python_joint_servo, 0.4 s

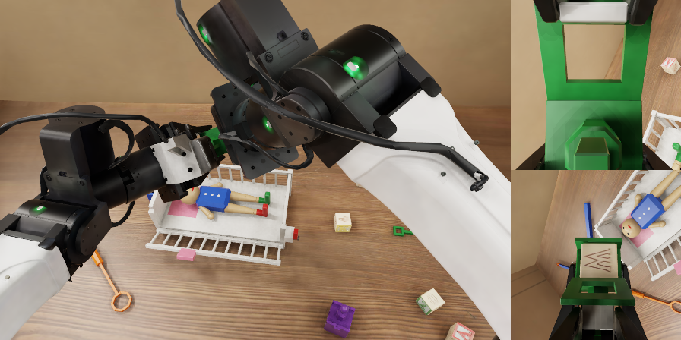R joints 46 104 126 -71 7 101, 330 51 354, 54 38 -75, -65 -39 -65, 18. L joints -9 70 51 -1 36 53, 362 95 294, 67 -70 -26, -66 -39 -64, 39. Camera 7 -5 703, 60 6 -80, 5 -100 -4
right.servo_j([0.797, 1.813, 2.194, -1.243, 0.124, 1.757])
right.gripper.move(0.018)
left.servo_j([-0.159, 1.221, 0.898, -0.010, 0.622, 0.933])
left.gripper.move(0.039)

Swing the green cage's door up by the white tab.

right.servo_j([0.799, 1.821, 2.193, -1.237, 0.092, 1.750])
right.gripper.move(0.016)
left.servo_j([-0.153, 1.225, 0.897, 0.000, 0.652, 0.931])
left.gripper.move(0.027)
